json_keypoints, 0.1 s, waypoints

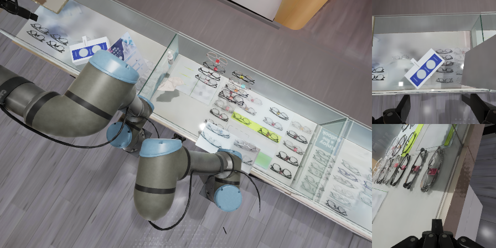R 149 30 55, 64 -41 -65, -77 -34 -54, 2. L 232 710 656, 34 0 -94, 0 -100 0, 88. Camera 82 -25 1207, 14 8 -99, 49 -87 0
{"right": {"points": [72.2, 78.8, 132.9, 157.6, 33.9, 60.8, 140.7, 26.4, 48.8]}, "left": {"points": [191.5, 710.3, 768.4, 232.5, 656.6, 655.6, 232.1, 764.1, 655.5]}}

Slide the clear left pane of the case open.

{"right": {"points": [84.7, 89.0, 124.2, 170.0, 44.4, 51.8, 153.4, 37.0, 40.0]}, "left": {"points": [191.7, 710.4, 768.2, 232.5, 656.5, 655.4, 232.2, 764.1, 655.2]}}
